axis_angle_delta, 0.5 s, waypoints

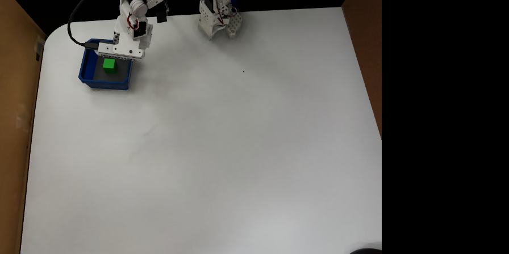R 105 -216 71, 10 -19 -98, 18 97 -17, 27. Camera 486 -99 625, -35 2 -94, 5 100 0

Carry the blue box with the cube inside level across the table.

position: 0.3 0.8 -0.1; rotation: 0.72 -0.68 0.14 0.2; gripper: 2.6
